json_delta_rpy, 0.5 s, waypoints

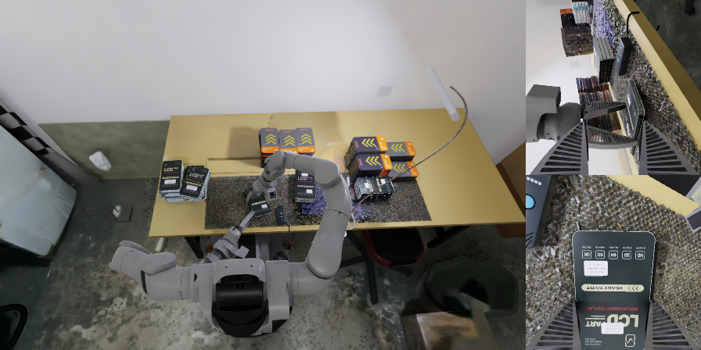R 521 -60 29, 6 23 -97, -34 92 20, 95. L 386 -21 88, 80 -55 -24, -10 28 -96, 73. Camera -170 -43 1379, 53 -3 -85, -5 -100 1

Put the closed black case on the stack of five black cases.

{"right": {"position": {"x": 1.9, "y": -6.0, "z": 4.2}, "rotation": {"roll": 5.0, "pitch": 2.0, "yaw": -0.4}, "grip": 0.70}, "left": {"rotation": {"roll": 0.0, "pitch": 0.1, "yaw": 0.0}}}
